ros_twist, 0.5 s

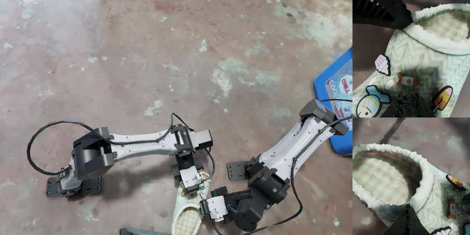R -119 -116 107, -9 75 -66, 99 15 3, 0. L -47 -88 85, -73 -19 -66, -23 97 -2, 14. Camera -81 5 883, 35 -7 -93, -9 -100 4

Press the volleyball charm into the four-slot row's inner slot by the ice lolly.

right_twist: {linear: {x: 0.000, y: 0.000, z: 0.000}, angular: {x: 0.02, y: 0.00, z: 0.00}}
right_gripper: {position: 0.000}
left_twist: {linear: {x: 0.000, y: -0.001, z: -0.004}, angular: {x: 0.03, y: 0.01, z: 0.02}}
left_gripper: {position: 0.000}
